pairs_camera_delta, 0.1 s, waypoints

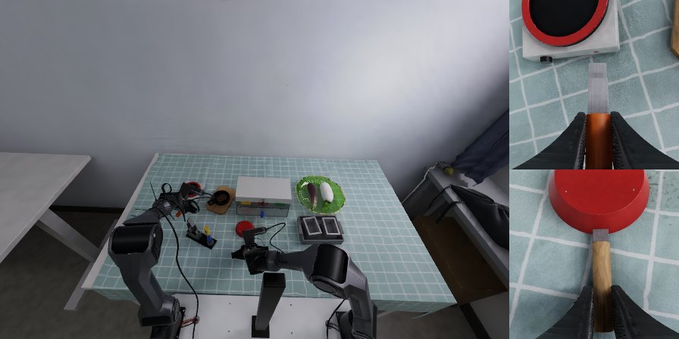R -26 336 864, -12 20 97, 98 -12 15, 13. L -319 166 932, -11 27 96, 92 38 0, 17. Camera 865, 2 -70 -71

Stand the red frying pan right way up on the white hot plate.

R: position x=+0 y=+0 z=-1 rotation rx=-0.1 ry=+0.1 rz=+0.0 grip=-8 | L: position x=-21 y=+8 z=+9 rotation rx=+9.6 ry=-3.8 rz=-12.9 grip=-15
